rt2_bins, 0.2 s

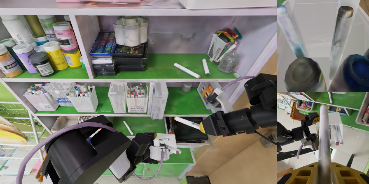R 287 -218 230, 27 52 -81, 32 -84 -43, 14. L 332 -81 -1, 55 -63 -54, -76 -12 -64, 76. Camera 61 3 605, 73 1 -68, 1 -100 0

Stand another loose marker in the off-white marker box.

0 99 120 103 128 173 118 255 128 128 128 128 128 128 162
